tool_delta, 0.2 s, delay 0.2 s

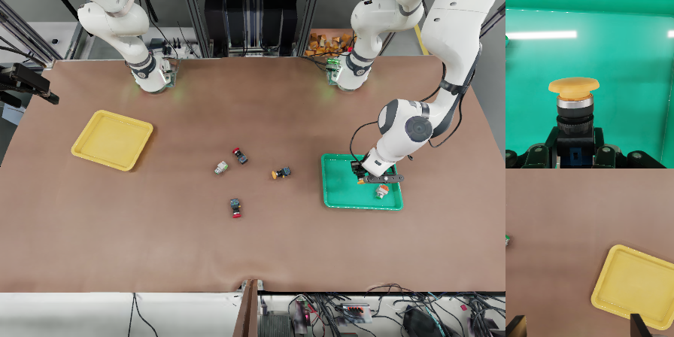R -511 403 312, 3 100 9, -100 3 -7, 84. L 433 839 288, 2 100 1, -100 2 -1, 29. Camera 939, -2 94 34, 100 2 0

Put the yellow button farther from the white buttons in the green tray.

L474441493497501504471
